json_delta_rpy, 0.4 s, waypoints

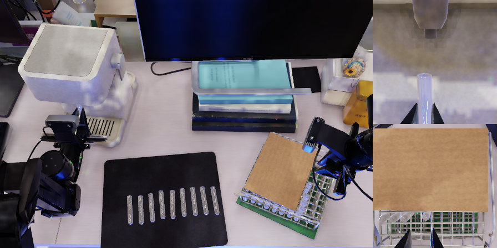R 350 -255 161, 17 41 -90, 91 -42 -2, 16. L 534 317 104, 99 -5 11, -5 -100 1, 10. Camera 3 -1 866, 54 4 -84, 2 -100 -4

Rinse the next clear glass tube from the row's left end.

{"right": {"position": {"x": 0.0, "y": 0.0, "z": -0.3}, "grip": 0.19}, "left": {"position": {"x": 0.9, "y": -4.1, "z": 10.8}, "rotation": {"roll": 0.0, "pitch": -1.8, "yaw": -1.1}, "grip": 0.06}}
